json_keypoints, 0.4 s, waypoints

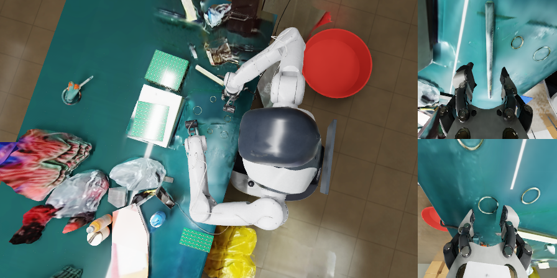R 205 -303 29, 1 14 -99, 100 -9 0, 60. L 351 -13 81, 6 -16 -99, -95 -33 -1, 55. Camera 263 71 1505, 2 -7 -100, -99 -17 0
{"right": {"points": [203.2, -319.0, 147.6, 165.2, -298.9, 28.7, 244.6, -306.1, 28.8]}, "left": {"points": [344.0, 5.7, 198.9, 316.0, -25.0, 80.3, 386.5, -0.7, 80.8]}}

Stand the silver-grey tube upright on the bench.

{"right": {"points": [204.5, -318.6, 132.3, 167.1, -298.4, 13.4, 245.3, -305.5, 13.5]}, "left": {"points": [341.0, 6.8, 169.3, 312.1, -25.2, 51.3, 382.7, -1.0, 51.1]}}
